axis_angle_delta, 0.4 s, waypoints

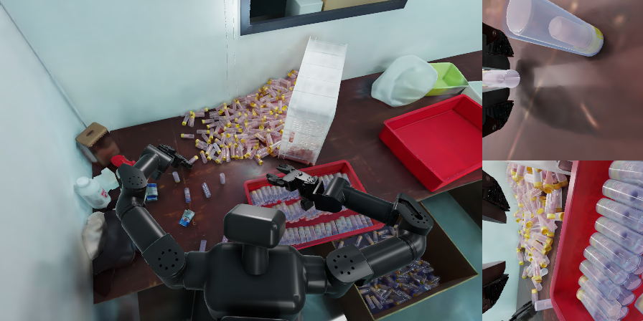R 497 -90 173, 64 54 -54, -64 77 1, 46. L 630 344 19, 41 -35 -84, 65 76 -1, 21. Camera -184 32 1234, 57 2 -82, 4 -100 0

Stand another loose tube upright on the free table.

right position: 0.0 0.0 0.0; rotation: -0.27 -0.06 -0.96 0.1
left position: -2.4 1.1 8.4; rotation: -0.72 0.54 0.44 20.4; gripper: 1.0
